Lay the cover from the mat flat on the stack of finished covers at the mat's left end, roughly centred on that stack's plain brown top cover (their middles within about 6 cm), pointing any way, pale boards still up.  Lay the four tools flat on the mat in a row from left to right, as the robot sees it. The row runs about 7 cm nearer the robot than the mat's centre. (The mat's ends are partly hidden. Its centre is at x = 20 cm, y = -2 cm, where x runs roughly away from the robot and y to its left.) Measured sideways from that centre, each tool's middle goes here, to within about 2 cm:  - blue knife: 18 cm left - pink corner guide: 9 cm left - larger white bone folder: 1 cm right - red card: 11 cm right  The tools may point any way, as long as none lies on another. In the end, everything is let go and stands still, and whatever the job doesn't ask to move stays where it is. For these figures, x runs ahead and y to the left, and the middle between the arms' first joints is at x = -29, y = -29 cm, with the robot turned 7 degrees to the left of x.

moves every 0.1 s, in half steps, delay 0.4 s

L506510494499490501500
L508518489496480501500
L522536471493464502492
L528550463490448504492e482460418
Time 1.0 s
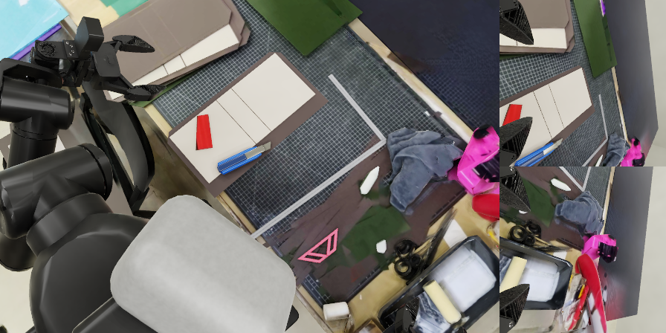C576 R593710227547558567582500443093e495701160 L450711359577557528533502406092e389693258

L537558444487444504487e451436427
L533568440486438509490e452440446
L534578433483430509488e474458458
L538586426482422510491e494480469
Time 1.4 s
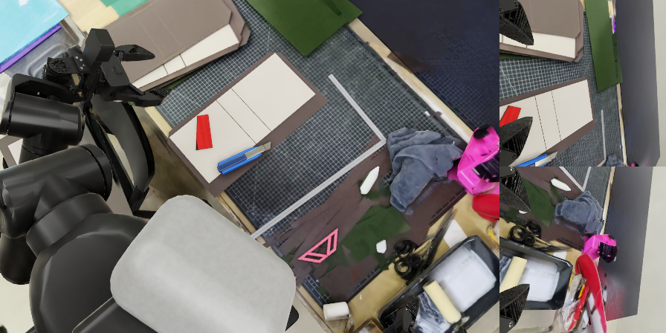C576 R593710227547558567582500443093e495701160 L454717356566559546558499419087e389690250

L539594416479414510488e508498486
L545600407476406510491e528520497
L542606399473404510489
L545610390472402509492e568556519
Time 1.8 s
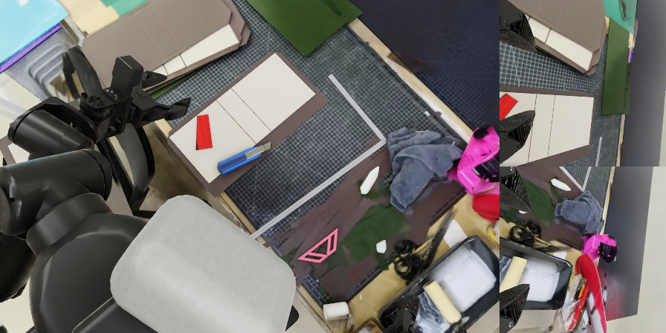C576 R593710227547558567582500443093e495701160 L459726351545563563582499443073e386686244

L545594396472420506492e567554523
L544578406476440505495e560546524
L536546440484472502500e537528516
L524516478
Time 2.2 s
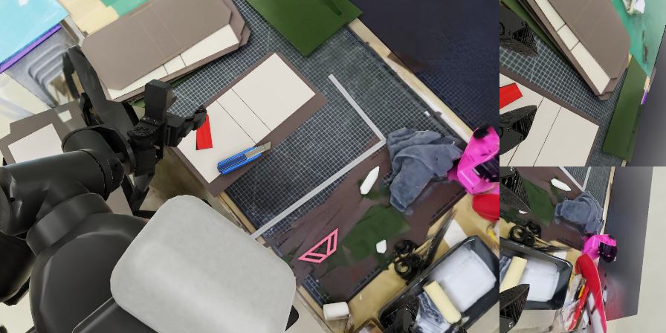C576 R593710227547558567582500443093e495701160 L462738344511568572599499486062e391690245

hold
hold
hold
L500516503
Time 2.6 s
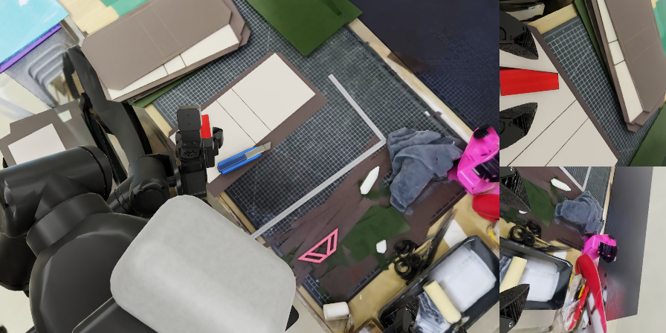C576 R593710227547558567582500443093e495701160 L467746334497574567600500505058e397694247

L499534504
L500550503e481502531
L499556501501502501500e478502540
L500542500
L503526497
L503510500500500500460e485502536
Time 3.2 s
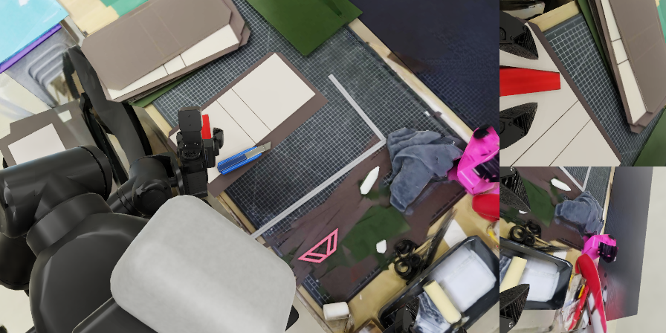C576 R593710227547558567582500443093e495701160 L467751335497574567600499506058e397695248

L500504500500500500460e478500546
L501500501500502500460
L501504499499502501462
L501504499499500501462
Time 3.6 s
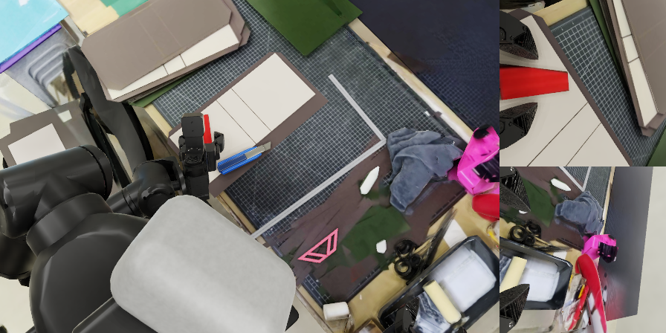C576 R593710227547558567582500443093e495701160 L467757335496574567600500505045e394695254

L501502499500500500462
hold
hold
L500502497
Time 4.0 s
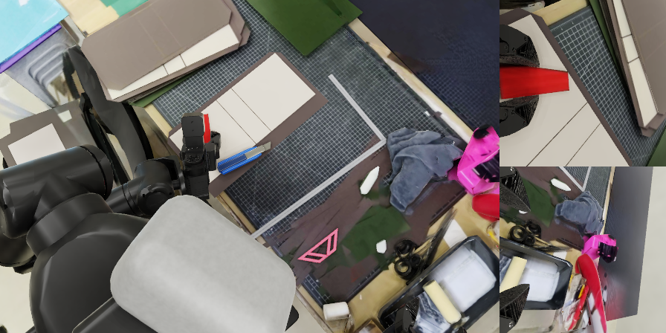C576 R593710227547558567582500443093e495701160 L467757336496574567600501505039e392695258

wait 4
L500480497
L501458499
L537434496501518499490
L568422493501534499490e491504555
L607446484503552497490e503512572
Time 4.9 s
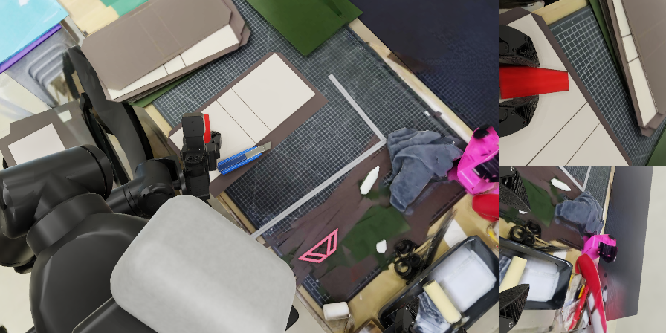C576 R593710227547558567582500443093e495701160 L467756334496575566600501504039e391695259

L634472476504564496490
L639490468503568497490
L639492471504568499490
L638492472504566499490e565522582
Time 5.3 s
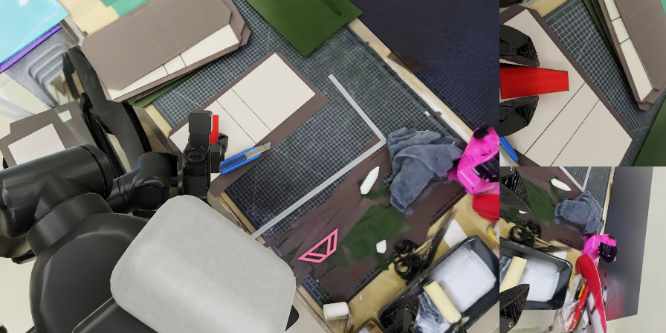C576 R593710227547558567582500443093e495701160 L483746330516575564597500476039e392696268

L640490473504566499490e578520583
L635494475504568499490
L630498478504568499490
L586532491504542499490
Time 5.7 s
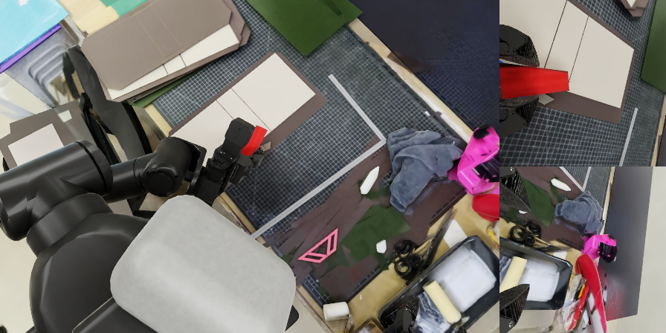C576 R593710227547558567582500443093e495701160 L507747322541575551578500437039e399699283

L550560503504516499490
L516562498e511506494
L504536501e507506490
L503510503
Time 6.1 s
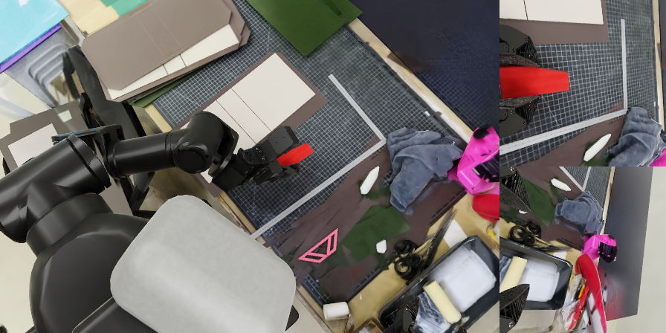C576 R593710227547558567582500443093e495701160 L532751316560574529544499410039e412700298

L500504506
L499502504
L499502504
L499502504
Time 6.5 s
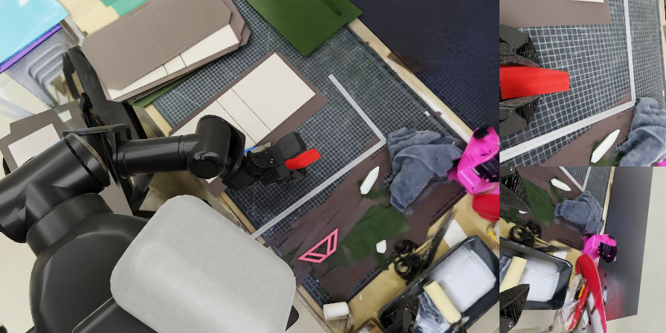C576 R593710227547558567582500443093e495701160 L533757315561574529543500410039e414700299

L499502504
L499502504
L499502504
L499504504501500501520
L499504504501500501520
L497502503501500501518
L496500507501498501509
L497478509
L500456506
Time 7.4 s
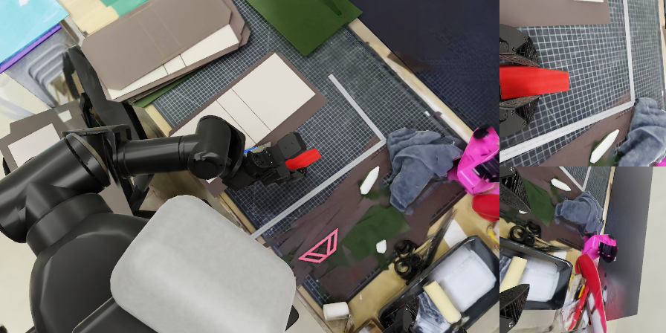C576 R593710227547558567582500443093e495701160 L534758315561574528543499410049e414700299

L494442541500496497500
L484440577499492496500
L467460621499486496500
L463478634499486496500
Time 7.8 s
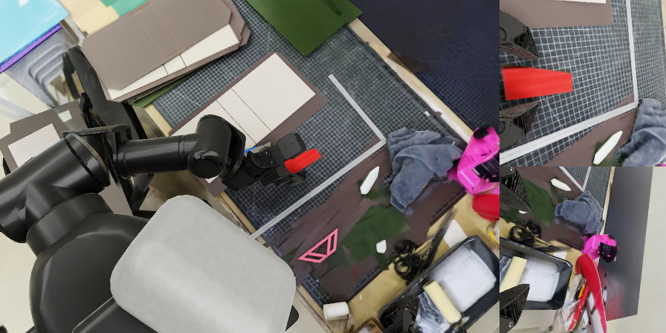C576 R593710227547558567582500443093e495701160 L532754316559576528543500410058e413699300

L453494641497484497500e476480524
L452496637496484499500e483484520
L453496635496484499500
L454494637497484497500
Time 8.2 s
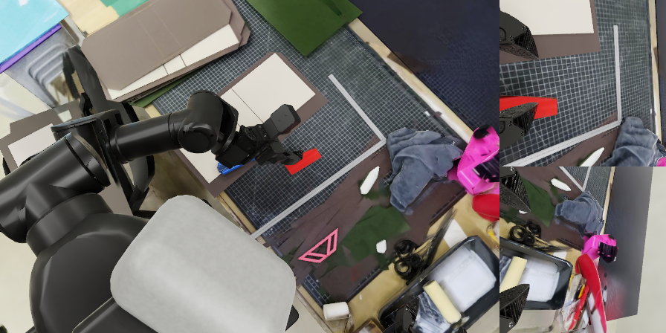C576 R593710227547558567582500443093e495701160 L527749333559575530549496413058e411697304

L456492638497484497500
L456494635496486499500
L460494625497486497500
L464494615497486497500e515486528
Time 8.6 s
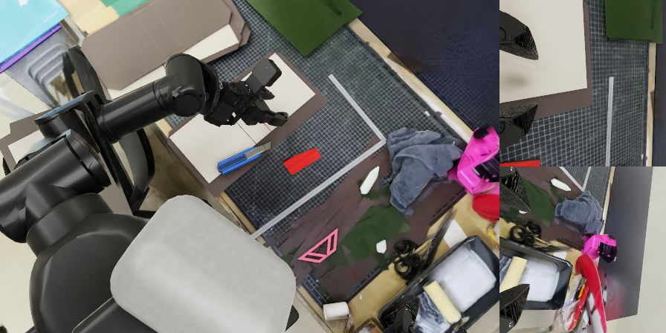C576 R593710227547558567582500443093e495701160 L516750362556576532558492419058e408692311

L479516571499492499500e516498510
L494532538
L502534507
L501524501
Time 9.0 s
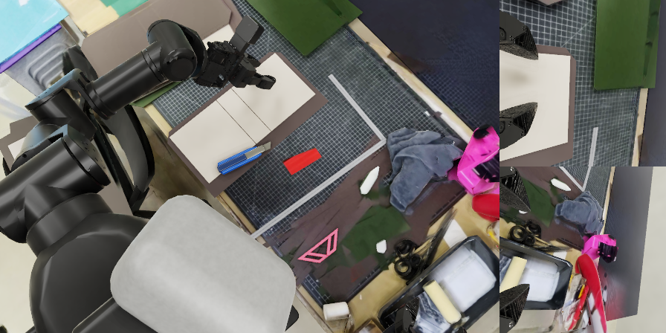C576 R593710227547558567582500443093e495701160 L509751382554577534564489424058e408688317

L507510501
L506508500
L506502500
hold
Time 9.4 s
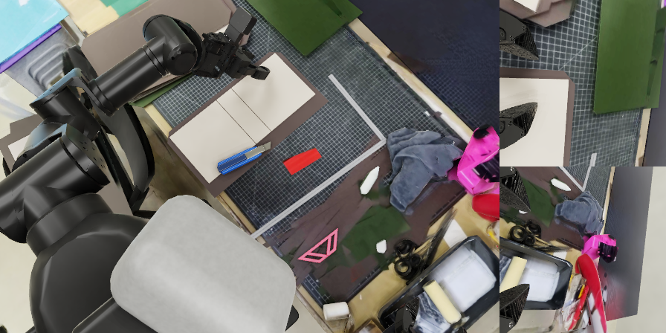C576 R593710227547558567582500443093e495701160 L507757387554577535565489425058e410688318

hold
hold
hold
hold
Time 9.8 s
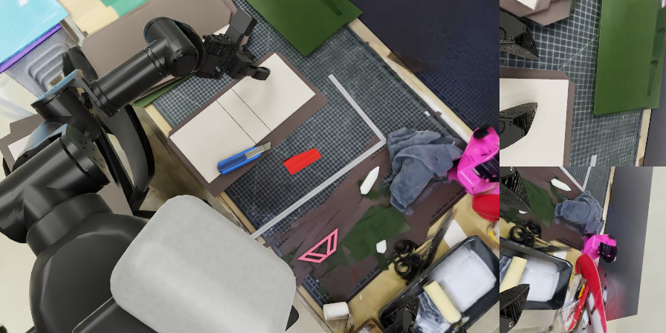C576 R593710227547558567582500443093e495701160 L508757387554576535565489425058e410689317

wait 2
L507502493
L511502488
L514500483
L517500477
L518500470
L516500469
L512500476
L510502479
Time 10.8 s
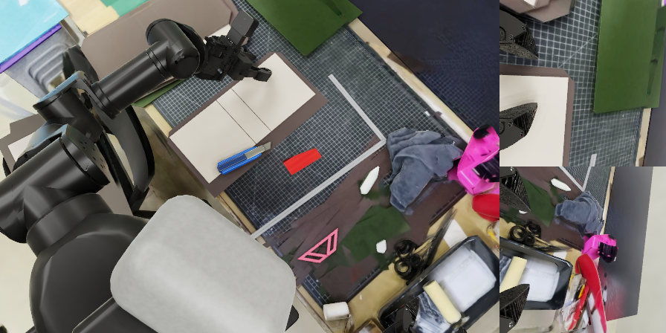C576 R593710227547558567582500443093e495701160 L509757385554576536565489425059e411689317

L509502476
L511504472
L511504472
L511504474
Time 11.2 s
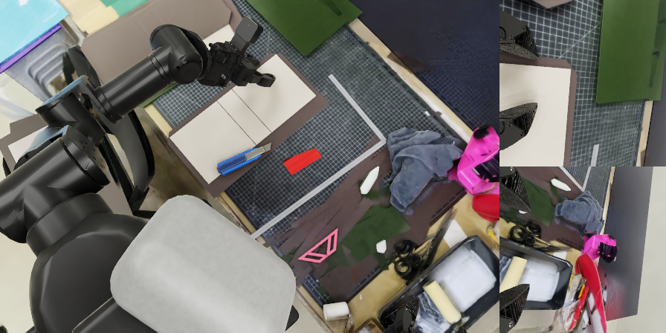C576 R593710227547558567582500443093e495701160 L511757381554576536565489425059e411691315

L509504476
L508504474
L505504480
L505504480
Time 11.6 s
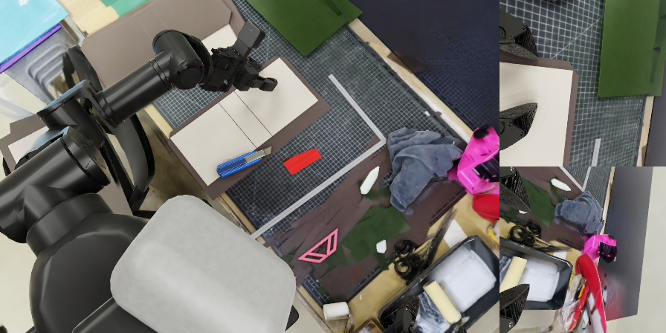C576 R593710227547558567582500443093e495701160 L513757378554576536565489425059e411692313

L505504480
L507504479
L505504480
L505504480
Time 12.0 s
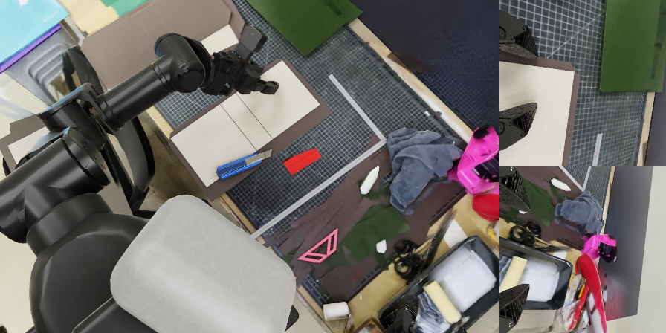C576 R593710227547558567582500443093e495701160 L514757376554576536565489425059e411693312

L507504481
L505504483
L507504481
L505504480
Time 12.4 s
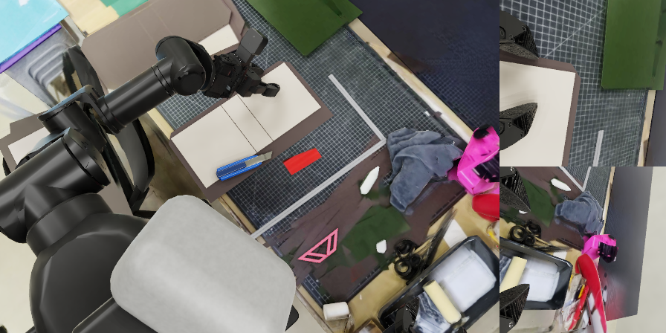C576 R593710227547558567582500443093e495701160 L514757375554576536565489425059e411693311

L505504480
L505504480
L505504480
L505504480
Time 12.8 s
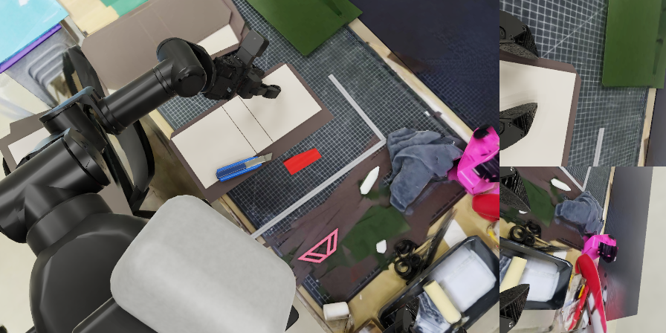C576 R593710227547558567582500443093e495701160 L515757373554576536565489425059e411694311

L507506481
L504504484e505508489
L503504486
L504504487
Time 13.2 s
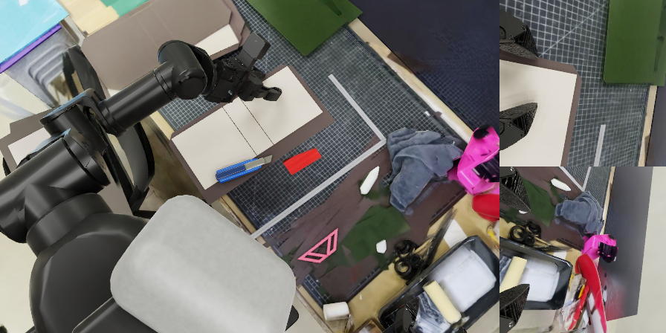C576 R593710227547558567582500443093e495701160 L515757372554576536565489425059e412694310

L501504490
L500500500500500500500
hold
hold
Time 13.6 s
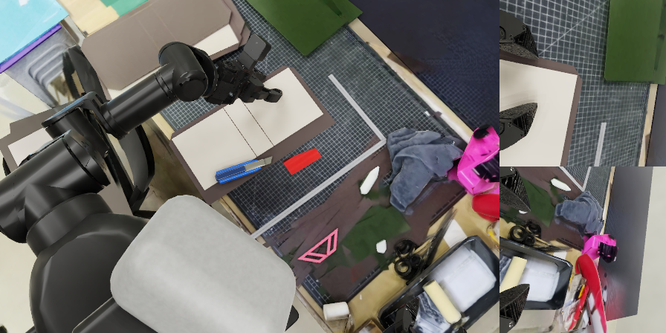C576 R593710227547558567582500443093e495701160 L516757371554576536565489425059e412695309

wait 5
L500480497
L500460497
L492432470503506500500
L482416447506510500500
L466444412508516500500
L456476393508520500500
L445500375504522504500
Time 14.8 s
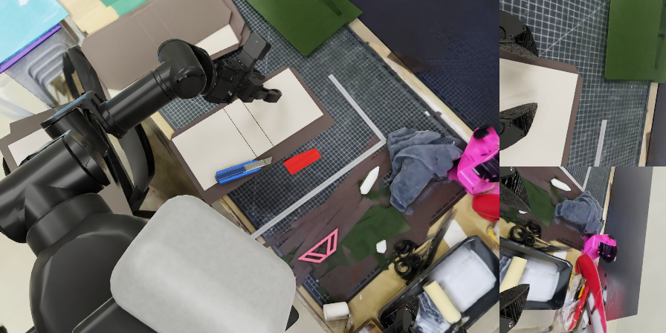C576 R593710227547558567582500443093e495701160 L514752368554577535564489424059e409695307

L447498377507522504500e418480444
L450496376507524504500e421472443
L451496369506524503500
L452496376506522503500
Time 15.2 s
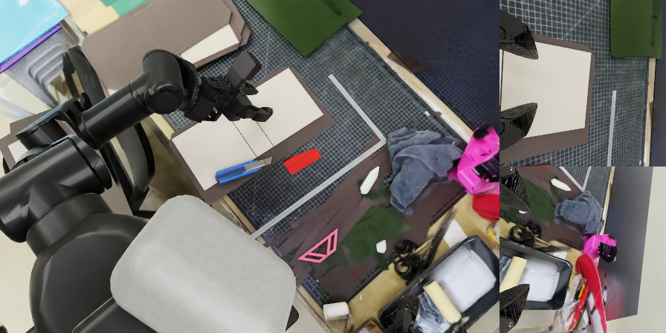C576 R593710227547558567582500443093e495701160 L505746344557576530552494415059e395692299

L452500374504522504500
L466500403503518503500
L476500427501514501500
L489496465500506500500
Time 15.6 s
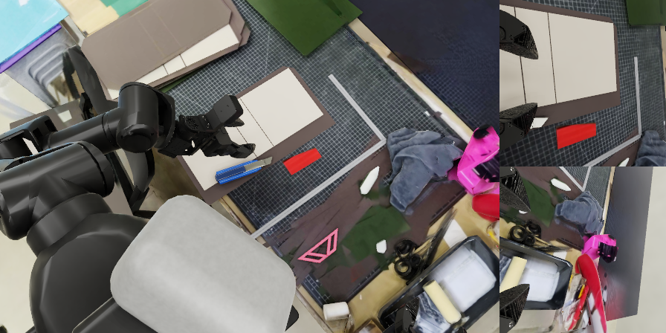C576 R593710227547558567582500443093e495701160 L495745321559576525539500408059e381685291

L498496484
L503494500
L504494501
L504494501
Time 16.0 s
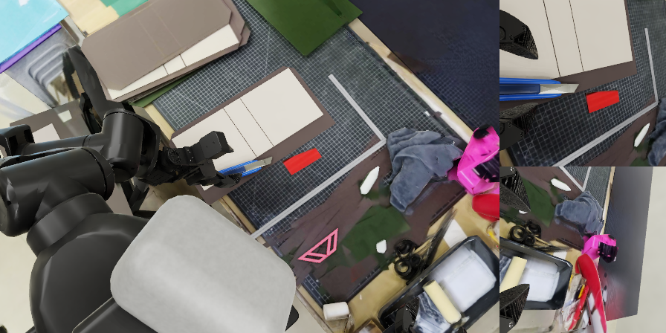C576 R593710227547558567582500443093e495701160 L490746309560577521532501405059e374679289

L504494501
L504494501
L503496500
hold
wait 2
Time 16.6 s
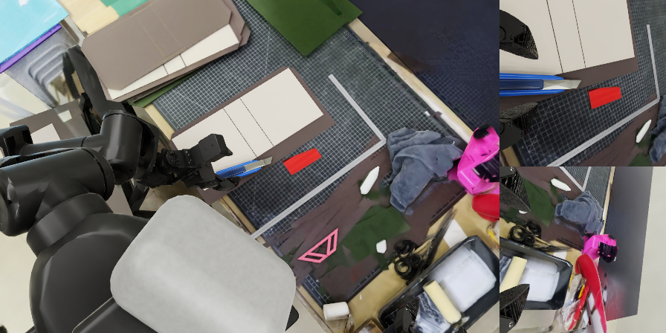C576 R593710227547558567582500443093e495701160 L491746309560577521532501405059e373679288

L507512501
L516526501
L514546497
L513556496
L503548494
L500532494
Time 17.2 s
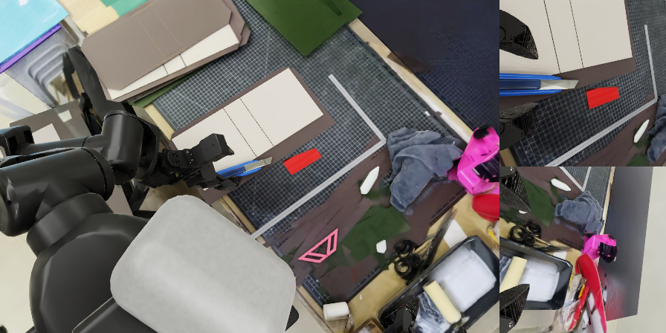C576 R593710227547558567582500443093e495701160 L493748310561576522533501405059e375680289

L499516496500500500460
L499508499500498500460
L496506496499500501460
L494506497499500501466
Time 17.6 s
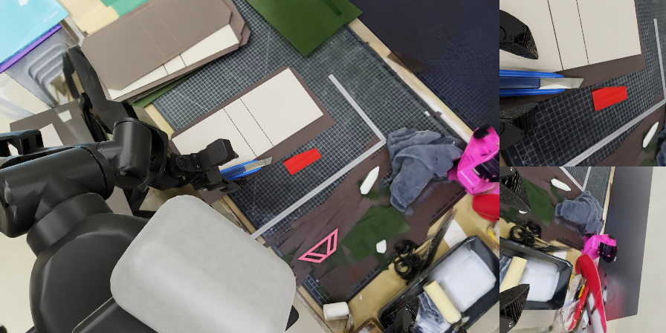C576 R593710227547558567582500443093e495701160 L494755309560577522533501405059e376682289

L494506497499500501470
L494506497499500501470
L494506497499500501470
L494506497
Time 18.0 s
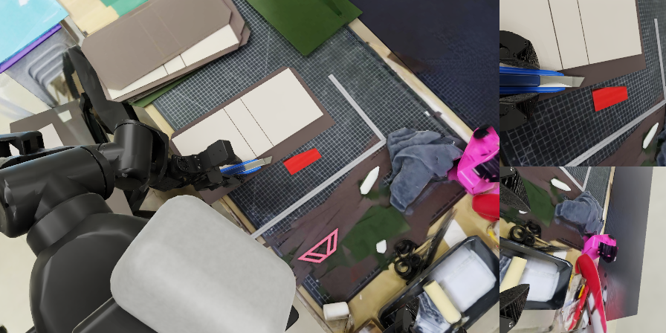C576 R593710227547558567582500443093e495701160 L494755310561576522533501406031e377682289

L496506499
L496506499
L497484500
L499462501
L504434542501496499490
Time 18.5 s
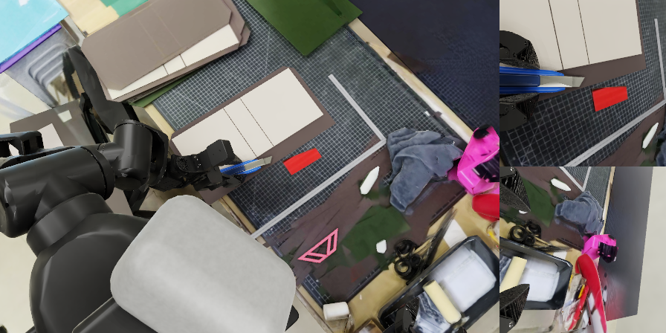C576 R593710227547558567582500443093e495701160 L494755310561576522533501406031e376682289

L511414583504490496490
L511436630507484496490
L510466648506482494490
L502488657506480497490
L501490654504482499490e540522533
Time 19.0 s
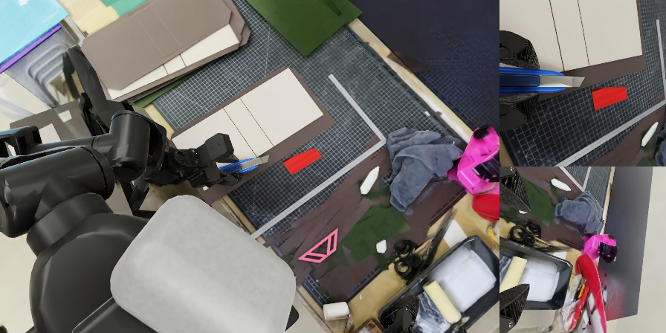C576 R593710227547558567582500443093e495701160 L492748314558579521535499406031e378682291

L504488651503482497490e546520539
L506484653504480496490
L503492650503480497490
L501496648503480497490
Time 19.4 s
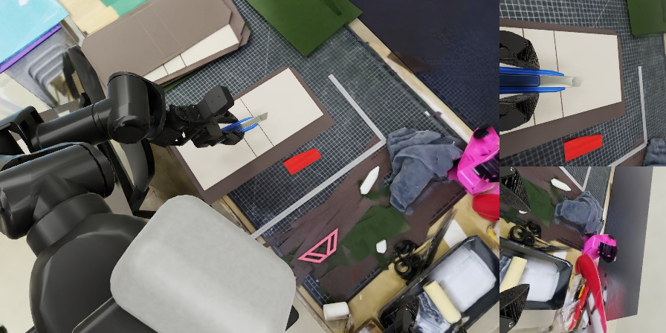C576 R593710227547558567582500443093e495701160 L492745345555578529547500412031e384685298

L502528605504488499490
L505560558504496499490
L504562513e514512494
L504538504e511514491
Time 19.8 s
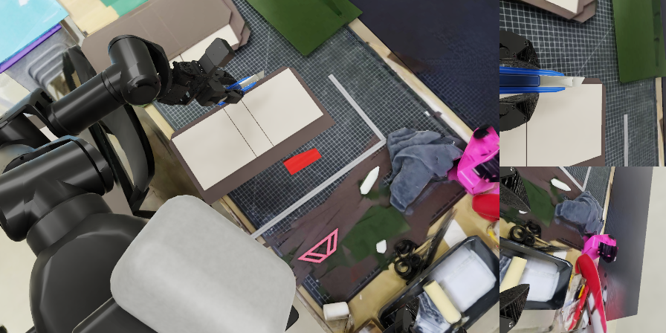C576 R593710227547558567582500443093e495701160 L491746373552577537558501418031e391687305

L511508503
L507498501
L506498500
L506496500
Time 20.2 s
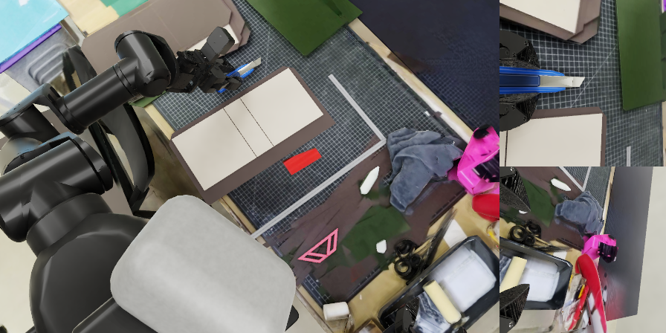C576 R593710227547558567582500443093e495701160 L491756378551577538558501419031e394688308

L506496500
L506498500
L504498501
L503498500
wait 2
L501498501500500500520
L501498501500500500520
L501498501500500500518
L500498500500500500509
L496478499
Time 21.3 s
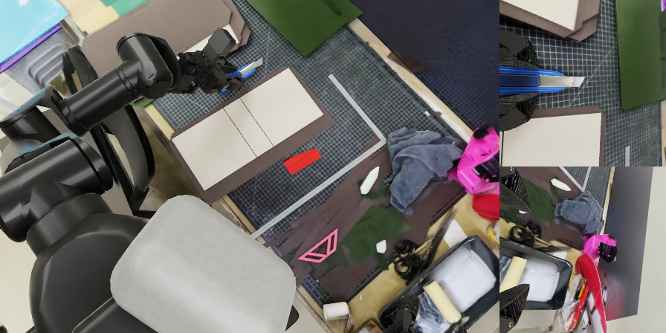C576 R593710227547558567582500443093e495701160 L492756378552577538558501419031e395688307

L493458496
L477428475510502501500
L465412450518506504500
L456442410534512511500
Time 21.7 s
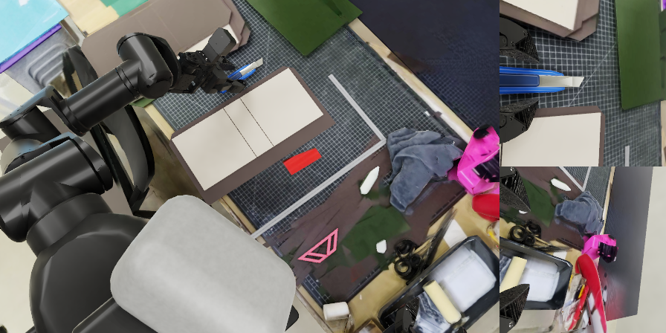C576 R593710227547558567582500443093e495701160 L492754377552577538558501419049e393688306

L450476388547518515500
L448504355547522518494
L448510350546522519494e414426425
L450514347541522518492e434428447
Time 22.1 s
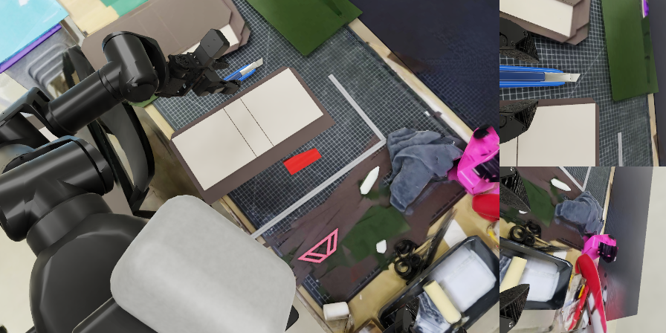C576 R593710227547558567582500443093e495701160 L486740370550572548556516418049e385684300

L450516347541520518495
L448518350543520519494
L449520348540522519500
L446520351540522519495
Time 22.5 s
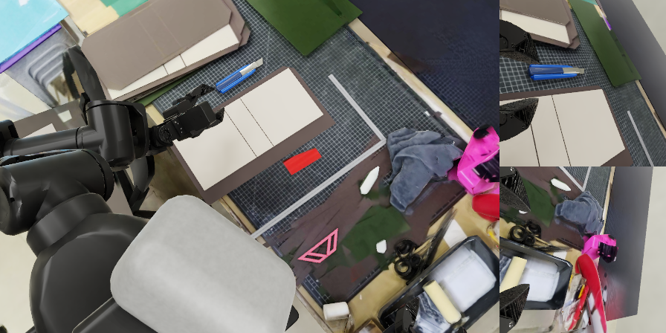C576 R593710227547558567582500443093e495701160 L475737343550553568540556427043e368672287

L446518354543520519500
L451528361547522520494e509526431
L455538368550522520495e517536419
L467574410554514522500
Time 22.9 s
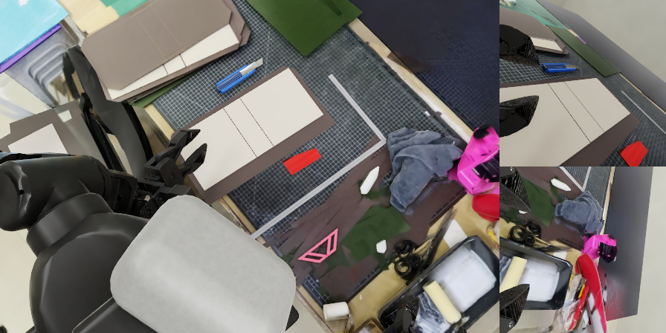C576 R593710227547558567582500443093e495701160 L465737316555533577523582448038e365668280

L485600447558508520500
L501588484544504515500
L507568498528504511500
L506532506516502504500e531524471
